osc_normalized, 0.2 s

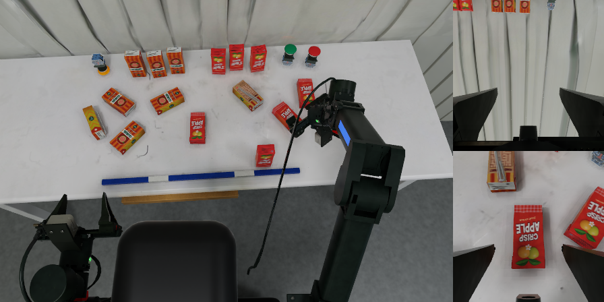R 543 -275 76, 48 36 -80, 59 -81 -1, 79. L 244 256 253, 100 2 -2, -2 100 -4, 84. Camera 61 -48 927, 39 -1 -92, -2 -100 0

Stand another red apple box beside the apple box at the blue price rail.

[-0.003, -0.006, -0.096, 0.000, 0.000, 0.000, -0.91, 0.000, 0.000, 0.000, 0.000, 0.000, 0.000, -1.00]
